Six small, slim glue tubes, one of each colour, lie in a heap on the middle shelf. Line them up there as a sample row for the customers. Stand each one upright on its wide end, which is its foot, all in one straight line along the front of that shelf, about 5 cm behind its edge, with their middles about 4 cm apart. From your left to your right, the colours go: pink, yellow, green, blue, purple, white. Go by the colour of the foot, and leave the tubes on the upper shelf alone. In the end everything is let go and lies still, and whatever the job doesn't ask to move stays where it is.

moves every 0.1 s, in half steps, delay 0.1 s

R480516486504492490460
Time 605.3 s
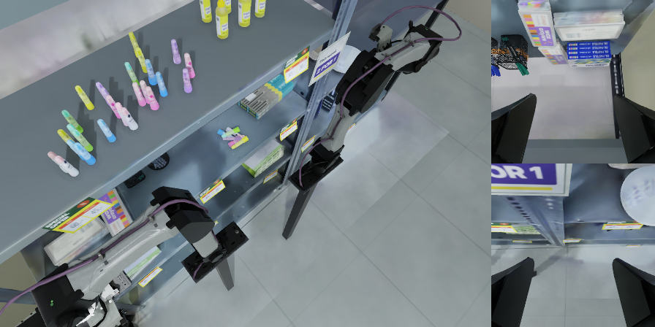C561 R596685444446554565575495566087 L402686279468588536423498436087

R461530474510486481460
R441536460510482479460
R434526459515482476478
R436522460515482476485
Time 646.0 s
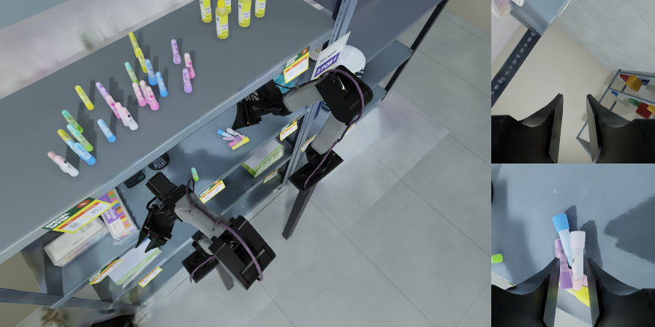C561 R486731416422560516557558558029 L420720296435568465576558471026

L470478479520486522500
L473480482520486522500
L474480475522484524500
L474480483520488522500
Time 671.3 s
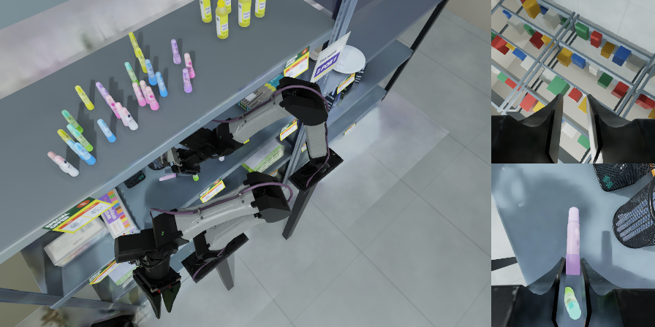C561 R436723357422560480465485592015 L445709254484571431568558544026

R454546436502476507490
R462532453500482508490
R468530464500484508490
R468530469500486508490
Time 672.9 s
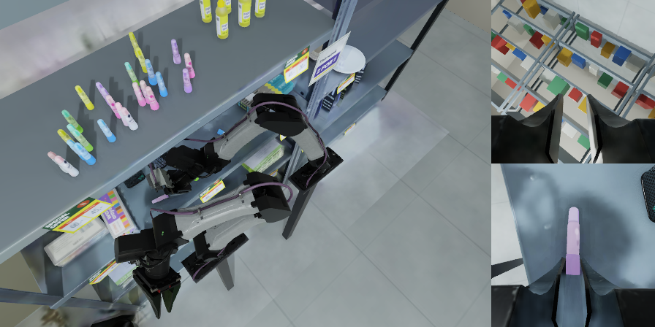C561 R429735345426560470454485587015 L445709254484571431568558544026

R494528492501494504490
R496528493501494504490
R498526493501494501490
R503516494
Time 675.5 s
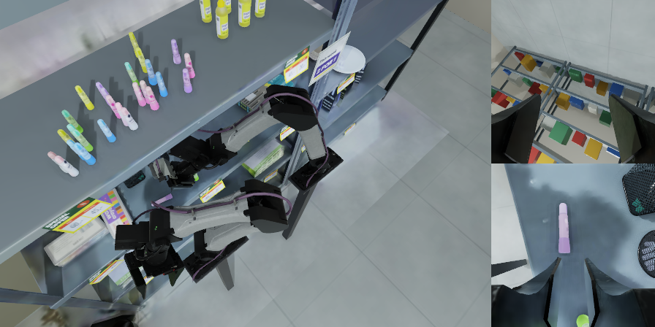C561 R434727350424558472457487589024 L436720270473587459578545544076

R535444570497528500500 L490514557530514495500
R537442569497528503500 L490512560530514495500
R545452571497530500500 L490512565530516495500
R561460584496532496500 L487512574532518495500
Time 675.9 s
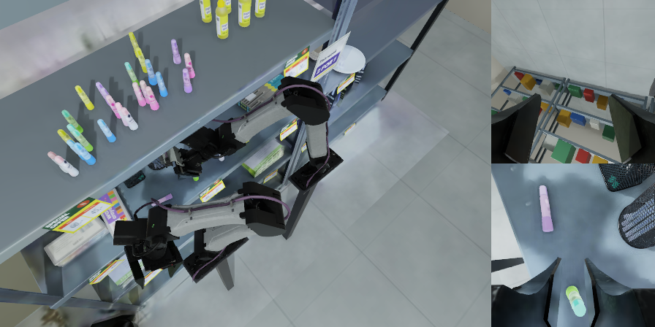C561 R440722358422558479466488593024 L433723277471591471582539542076

R544460570496528499500 L493508560528514494500
R545466568496528499500 L493506562530514495500
R555476570497528497500 L491506567532516495500
R571480579497532494500 L489508578535518495500
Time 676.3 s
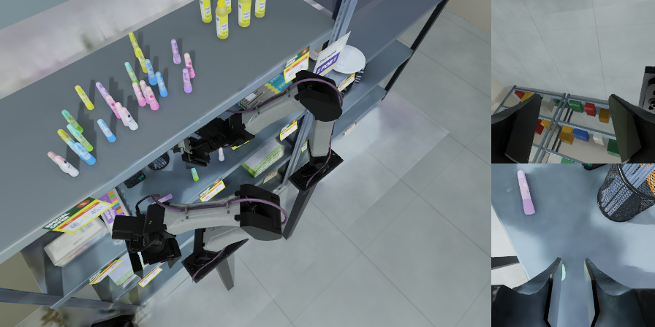C561 R446719368421559486476491597024 L431726284470594483586534539077

R554476566497526497500 L494506564530514495500
R553476563497526497500 L493504568530514495500
R561484564497528494500 L490502571531516497500
R576492574497532492500 L486502581534518497500
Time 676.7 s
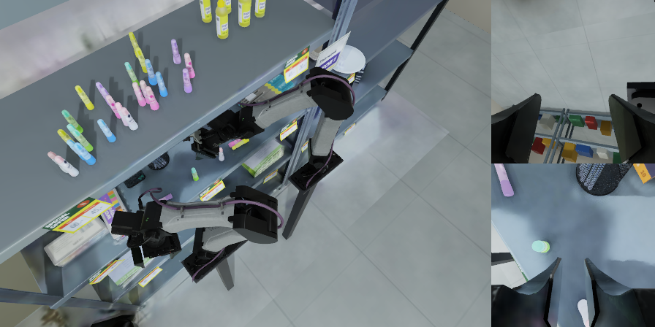C561 R454718377421561493486493599024 L431728291473596495590527535077

R560488558497526494500 L486498567530514498500
R562488557497526494500 L484496571531514499500
R568492560497528494500 L483494578533516501500
R582494568496532493500 L482494588537518499500
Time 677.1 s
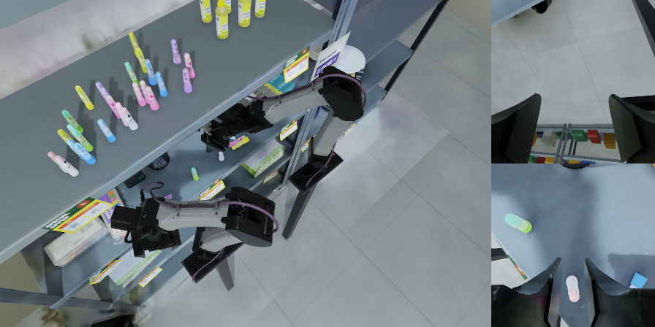C561 R463719385422563500496495600024 L430730299476597507593521531077

R563490553497526494500 L484492574531514499500
R565494548497526494500 L486490575533514501500
R572500547497528494500 L486490581534516499500
R590508556496532490500 L487490591538520498500
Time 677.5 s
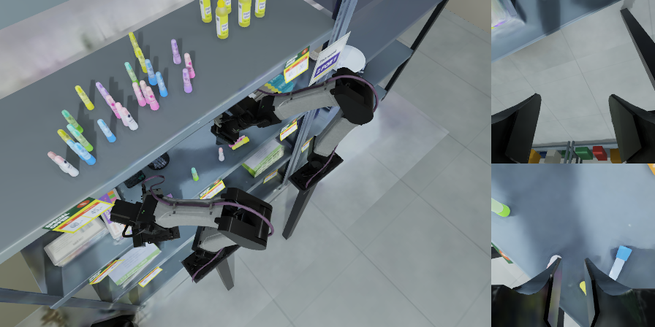C561 R471719393424565507507496600024 L429731307477596519595518526077

R569500544497528494500 L490490574531516497500
R569500541497528494500 L490486577532516498500
R577508541496528493500 L489484584535516498500
R591512549496534490500 L490484594538520498500
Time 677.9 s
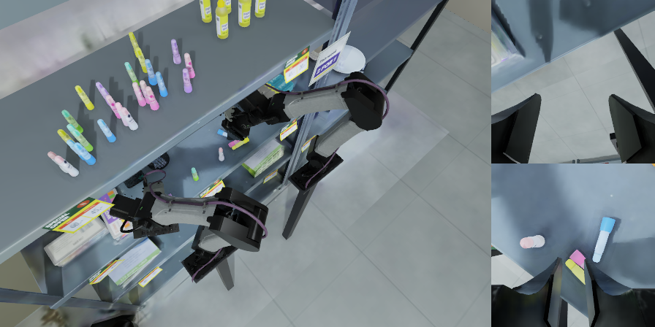C561 R481721399427567515518498598024 L428732315480593530597514520077

R573506537497526492500 L492482578532516498500
R571508530497526492500 L493482579534516497500
R581512531497528492500 L493480582534518494500
R597518538496534490500 L496482591537522494500
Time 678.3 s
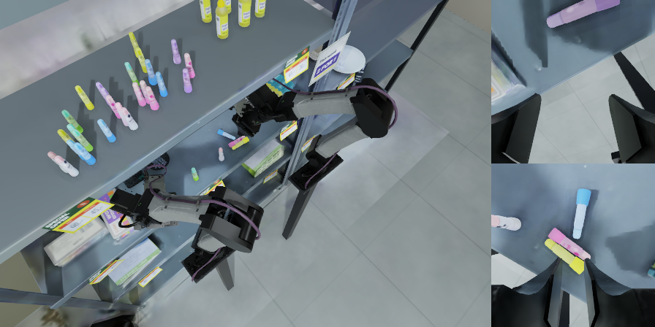C561 R491723405431569522530499595024 L427733324484590541598511514077

R575510528497526492500 L496480576530518495500
R574510524497526492500 L496480574530516495500
R581514525497528492500 L493482574530516492500
R597518532497534492500 L493484579532518490500
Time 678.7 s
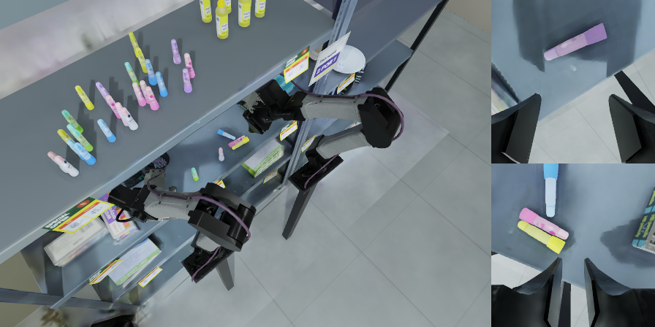C561 R502725411437571530542499591024 L426733331489586550599508508077

R574514521498526493500 L496484565528516491500
R572512517500526492500 L497484561527514492500
R574512516500526492500 L497486558524514492500
R582512521500530492500 L497488555524514492500
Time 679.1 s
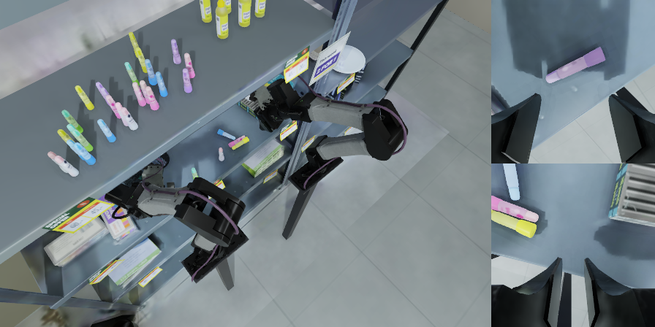C561 R513727415443573539555499583024 L425734337495583556600504504077

R571510516500524492500 L497486552521514493500
R561512509500520492500 L498482542520510494500
R552510503498516493500 L501480537517510497500
R548508502500516494500 L503480531516508498500
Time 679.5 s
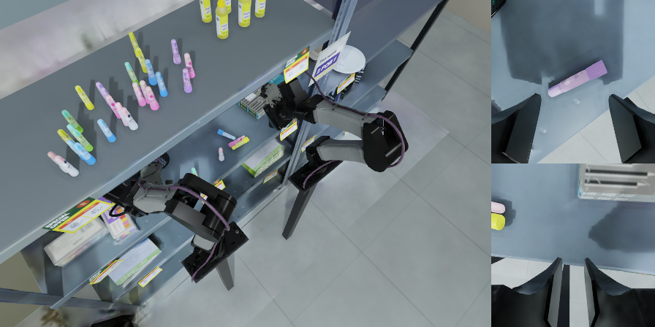C561 R522728419450573546566498575024 L424735340498581559600501501077

R541506501500514494500 L505482530514508497500
R535506498500510494500 L506482528514508497500
R534506499500510494500 L506482528513508496500
R534506499500510494500 L505484524511508497500
